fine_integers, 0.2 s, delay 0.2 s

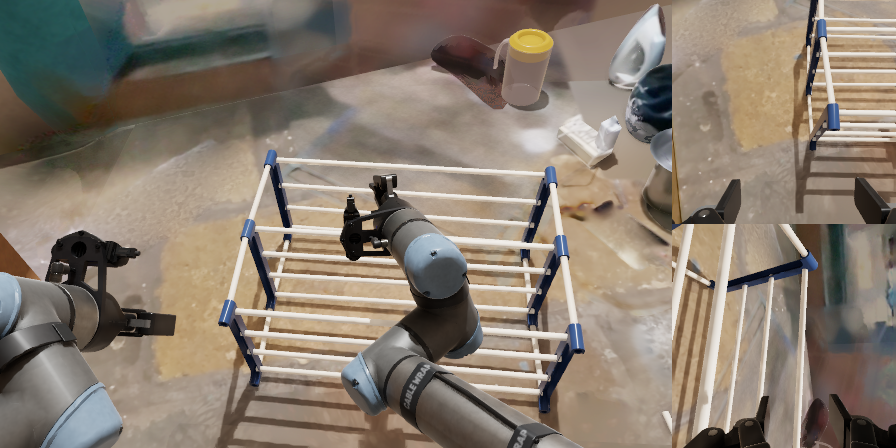R 684 33 348, 84 29 -45, 46 3 88, 50. L 375 359 422, 49 0 -87, -3 -100 -2, 88. Camera 7 -4 1057, 65 11 -75, 7 -99 -8
68436,3262,34811,14397,17786,11901,5037,37508,35913,42154,-30286,593,-7887,8757

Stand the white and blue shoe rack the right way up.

80330,-2761,32208,16736,18006,10739,4996,37508,35913,42156,-30285,593,-7887,8760
